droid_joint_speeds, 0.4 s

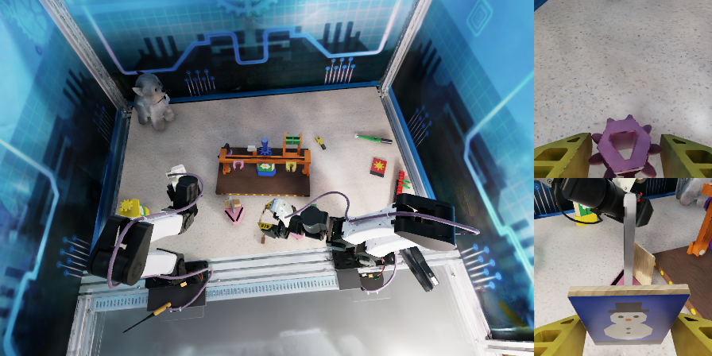R joints 69 72 10 47 6 1, 133 6 119, 42 86 -27, 90 -44 2, 51. L joints -19 77 14 26 -32 -20, 313 289 62, 82 27 -50, 30 -95 -2, 41. Camera -185 9 982, 46 -2 -89, -9 -100 -2

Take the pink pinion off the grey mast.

[0.00, 0.00, 0.00, 0.00, 0.00, 0.00, 0.89, 0.01, 0.01, 0.00, 0.01, 0.02, 0.01, 0.59]
